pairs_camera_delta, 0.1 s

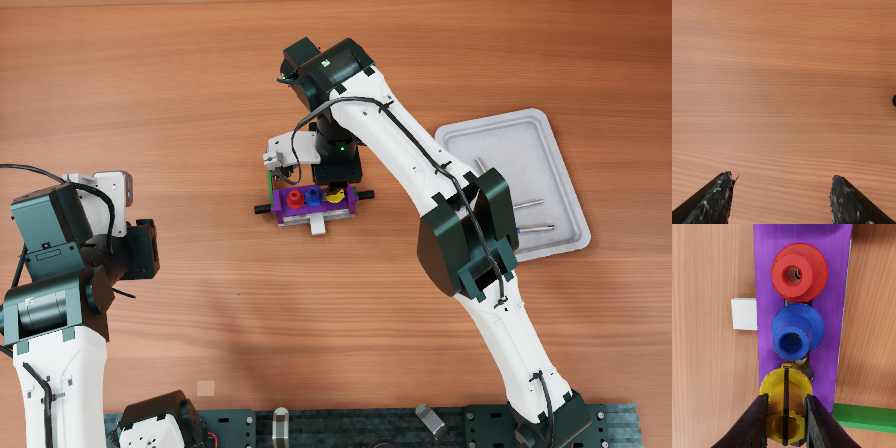R -7 -61 878, -7 50 87, -13 -87 48, 15. L -268 13 754, -2 -27 96, 100 -5 1, 45. Camera 892, -2 -33 -95

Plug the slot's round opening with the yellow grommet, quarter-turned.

R: position x=-3 y=+0 z=+3 rotation rx=+0.7 ry=-0.4 rz=+0.3 grip=-15 | L: position x=+0 y=+0 z=+0 rotation rx=+0.0 ry=-0.1 rz=+0.0 grip=+1
